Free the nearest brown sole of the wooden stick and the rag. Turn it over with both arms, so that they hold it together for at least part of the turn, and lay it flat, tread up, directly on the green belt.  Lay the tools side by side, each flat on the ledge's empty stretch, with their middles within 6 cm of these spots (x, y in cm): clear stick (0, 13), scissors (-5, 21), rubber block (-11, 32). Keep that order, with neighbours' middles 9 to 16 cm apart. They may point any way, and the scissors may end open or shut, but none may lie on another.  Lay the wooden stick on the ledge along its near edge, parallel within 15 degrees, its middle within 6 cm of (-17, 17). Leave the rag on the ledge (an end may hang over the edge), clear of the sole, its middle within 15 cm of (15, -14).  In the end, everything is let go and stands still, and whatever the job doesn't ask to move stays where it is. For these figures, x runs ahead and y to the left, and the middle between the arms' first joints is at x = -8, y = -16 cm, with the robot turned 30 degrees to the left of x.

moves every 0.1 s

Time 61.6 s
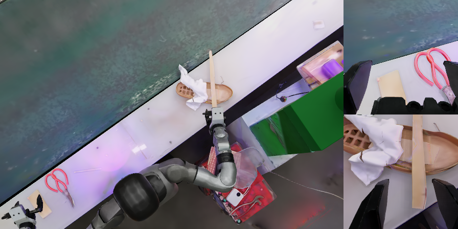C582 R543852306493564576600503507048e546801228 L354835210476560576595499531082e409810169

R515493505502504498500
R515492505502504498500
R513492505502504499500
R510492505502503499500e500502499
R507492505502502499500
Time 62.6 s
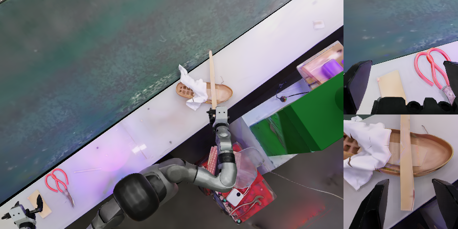C582 R547850307496564577600503502048e546802228 L354835210476560576595499531082e409810169

R502498501
hold
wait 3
R499507499497500500500
R498514498494500500500
R497521497492501500500
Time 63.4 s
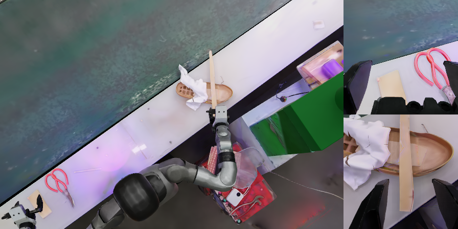C582 R547852307497565576600501503048e546802229 L354835210476560576595499531082e409810169

R497523497493501500500
R497521497494501501500
R498518497495500500500
R499514497496500500500
R499512497
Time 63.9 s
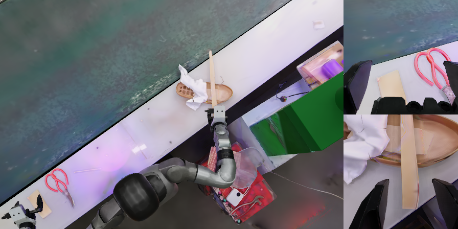C582 R547859306498570571600502501048e546805232 L354835210476560576595499531082e409810169

R499511498
R499511499
R499510499
R499508499
R499505499
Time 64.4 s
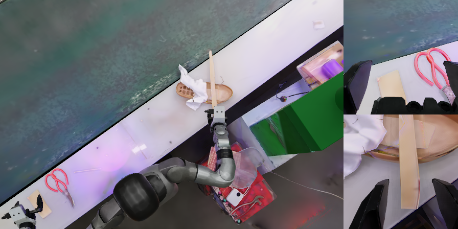C582 R547863306499571571600501501048e546807232 L354835210476560576595499531082e409810169

R498503499
R498502499499499500460
R497502499499499500460
R498502499499499500467
R498501499499499500482
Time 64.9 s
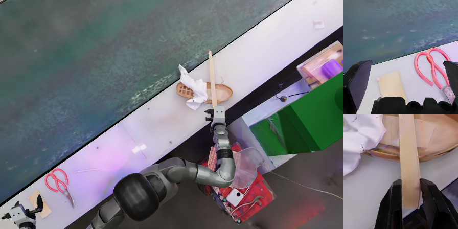C582 R547863306499571571600501501019e546807232 L354835210476560576595499531082e409810169

R498501500499500500482
R498501500499500501482
R498501499
hold
hold
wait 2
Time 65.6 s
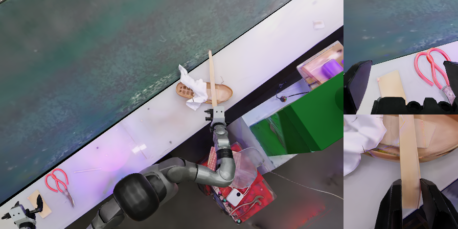C582 R547863306499571571600501501019e546807232 L354835210476560576595499531082e409810169

R498487499504499501490
R498473500508499501490
R490459501512493501490
R481451504514486501490
R472457503512481501490
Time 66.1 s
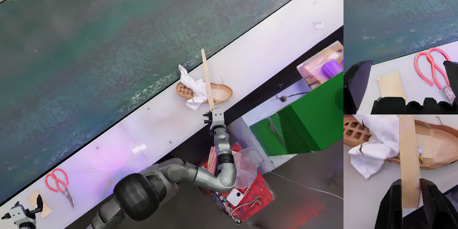C582 R541852304487565575599504513019e546801227 L354835210476560576595499531082e409810169

R470464503510478500490
R470469501509478500490
R471471499509478500490
R467475497508478500490
R465479496508478500490
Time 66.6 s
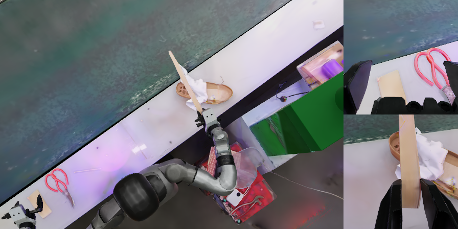C582 R525841302459557571589505546019e546796226 L354835210476560576595499531082e409810169

R476486498506485499490
R476491496505486499490
R471494494505485499490
R472495494505486500490e500506500
R470498492504487500490e501509502
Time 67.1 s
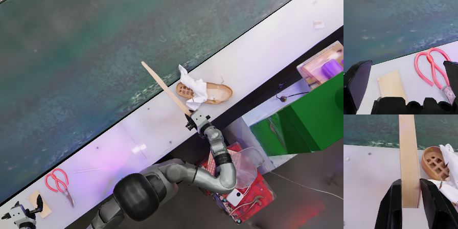C582 R511838299443553562575504566019e546797227 L354835210476560576595499531082e409810169

R467500491503486500490
R466502490503486500490
R465504490503486500490
R464506489503486500490
R462507488503486501490
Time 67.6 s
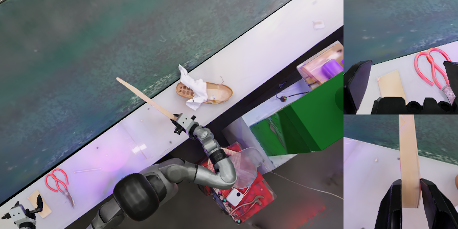C582 R494840294429552548557503582019e547800232 L354835210476560576595499531082e409810169

R475504492502491501490
R475506492502491501490
R470507491502490501490
R463510488502487501490
R474508490501491500490
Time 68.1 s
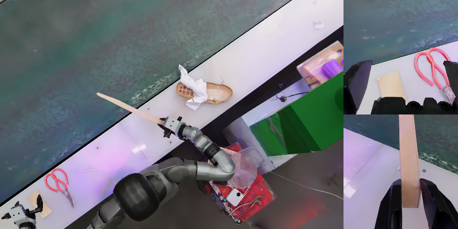C582 R480843289421550535542503591019e547804240 L354835210476560576595499531082e409810169

R475509490501492500490
R470510489501491501490
R463511486502488501490
R474510488501491501490
R475510486500491500490
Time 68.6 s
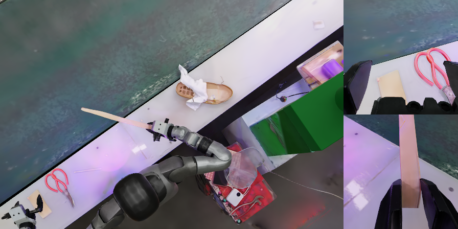C582 R467847284416550522527503596019e544811250 L354835210476560576595499531082e409810169

R471510485500490500490
R465511482501488500490
R475510484500491500490
R476510482500491499490
R472509480501490500490
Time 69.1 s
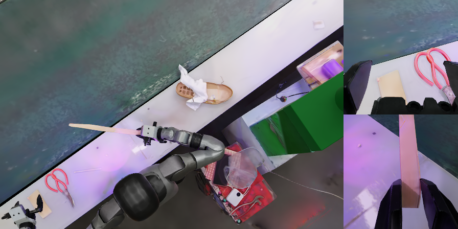C582 R455851278414550509512503599019e538818258 L354835210476560576595499531082e409810169

R465509477501487500490
R476508481501490500490
R478509480501491498490
R475508477502490498490
R468506473502487499490
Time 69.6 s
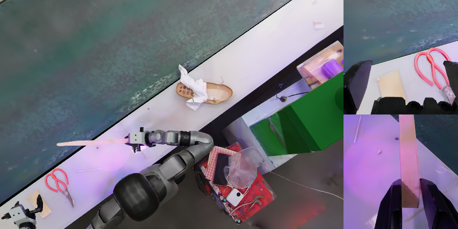C582 R442855268415552494495503600019e528828265 L354835210476560576595499531082e409810169

R478506479502491499490
R480505478502491498490
R478503473503490498490
R473502468503488499490
R482503476503491499490
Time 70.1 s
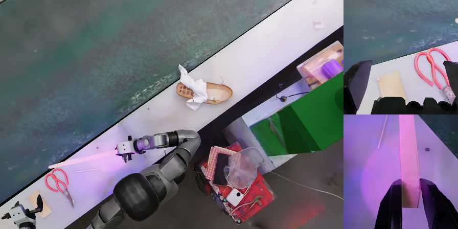C582 R433858256419555481479504598019e515834269 L354835210476560576595499531082e409810169

R484502475503492498490
R482500470504491498490
R478498463504488498490
R486500474503491498490
R489499472503492497490
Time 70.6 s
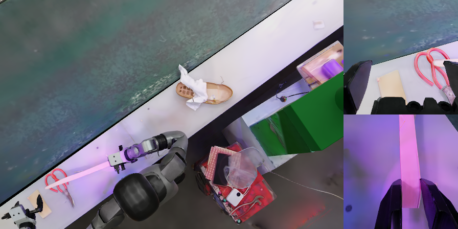C582 R426859244425561473467502594019e501839269 L354835210476560576595499531082e409810169

R487497466503492497490
R484495458503489497490
R490498472503492497490
R491499472503492497490
R488497467503491498490
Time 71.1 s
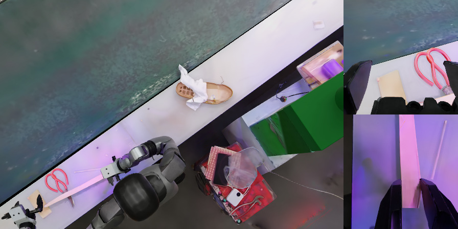C582 R421859230433566466456503590019e488840264 L354835210476560576595499531082e409810169

R485495458503489498490
R490497471504492498490
R490502472504492498490e474491493
R489504472504492498490e476489495
R489504467502492499490
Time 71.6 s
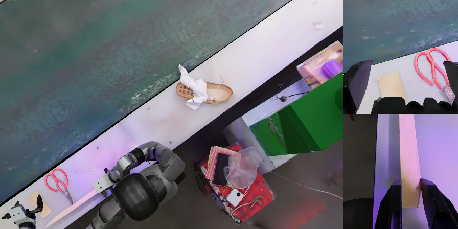C582 R417861216443572461446502584019e476838258 L354835210476560576595499531082e409810169

R491503471501494499490
R492500480501495501490
R492502489501497503490
R494505494501498504490
R494504495501499504490
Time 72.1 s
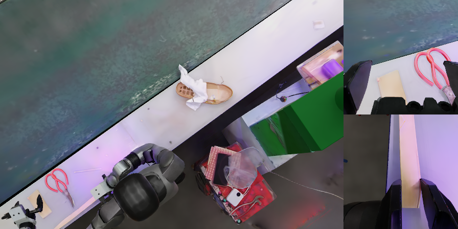C582 R416865211447574458442505581019e473837256 L354835210476560576595499531082e409810169

R494503495501499504490
R494502495501499504490
R494502495501499504490
R495503496501499504490
R496503497502499504490
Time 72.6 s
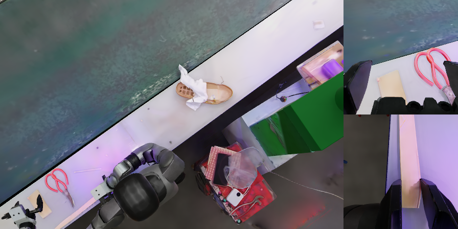C582 R415868210446573457442505581019e473837256 L354835210476560576595499531082e409810169

R496501498502499503490
R496499499502499503490
R497499500502499502490
R497499500503499502490
R498499500503499502490
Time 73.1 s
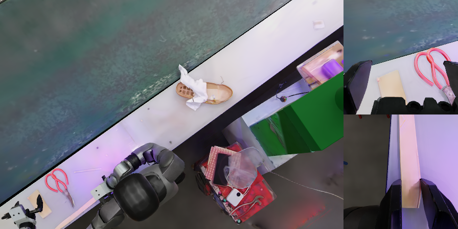C582 R415868209446572457442505581019e473838256 L354835210476560576595499531082e409810169

R498499500503499502490
R498499500503499502490
R498499500503499502490
R498499500503499502516
R498499500503499502516
R498499500503499502512
R498499499
